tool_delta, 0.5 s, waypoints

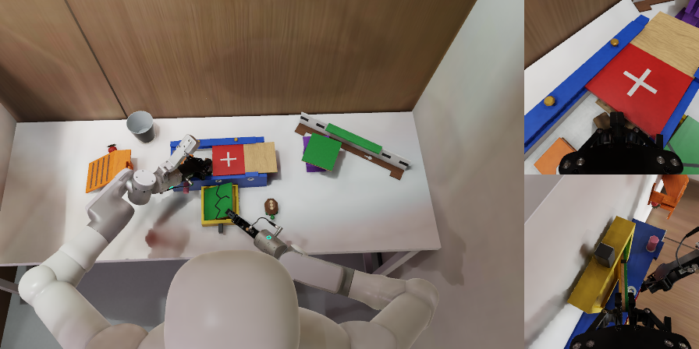R -81 1167 424, -67 34 66, -46 -89 -1, 7. L -155 1144 584, 60 55 58, 69 -1 -72, 0. Camera 1228, 1 90 43, 100 -1 0

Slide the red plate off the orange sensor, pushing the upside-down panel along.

R502500500500500500511 L500500500
